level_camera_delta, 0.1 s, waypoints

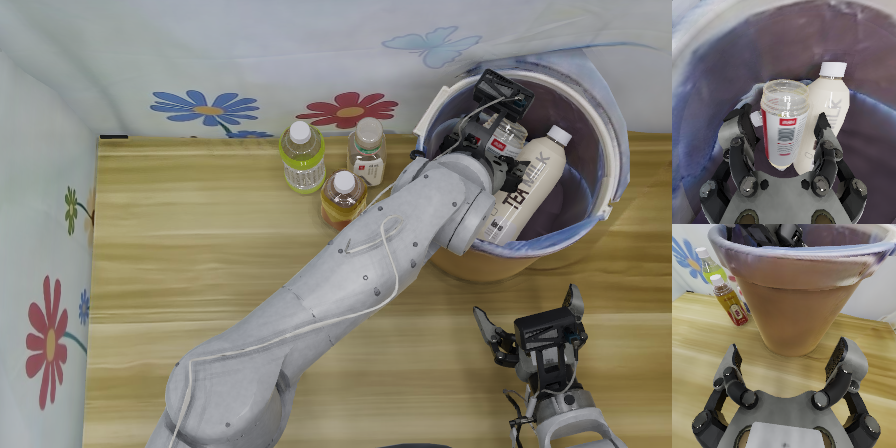R 244 1093 177, -22 27 94, 97 -1 23, 121. L 216 1077 371, 40 75 53, 84 -7 -54, 80. Camera 1283, 0 97 24, 100 0 0

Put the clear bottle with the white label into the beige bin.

L496499504503500502501
